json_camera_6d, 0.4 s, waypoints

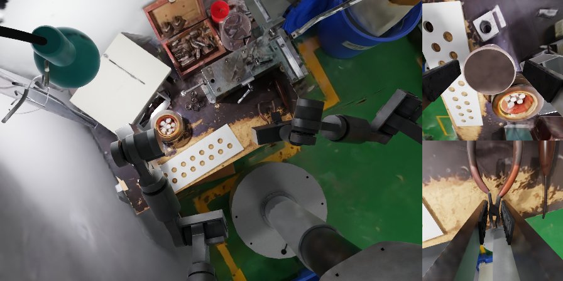R 204 -47 985, -3 -14 99, 98 -19 0, 17. L -201 42 949, 0 4 100, -49 -87 3, 92. Camera 1025, 0 -3 -100
{"right": {"position": [0.204, -0.047, 0.985], "rotation": [-0.190, -0.972, -0.142, 0.981, -0.192, 0.005], "gripper": 0.017}, "left": {"position": [-0.201, 0.042, 0.949], "rotation": [-0.869, 0.494, -0.021, -0.494, -0.869, 0.033], "gripper": 0.092}}

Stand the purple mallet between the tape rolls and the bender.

{"right": {"position": [0.204, -0.047, 0.985], "rotation": [-0.190, -0.972, -0.142, 0.981, -0.192, 0.005], "gripper": 0.000}, "left": {"position": [-0.203, 0.044, 0.953], "rotation": [-0.869, 0.494, -0.024, -0.495, -0.868, 0.038], "gripper": 0.031}}
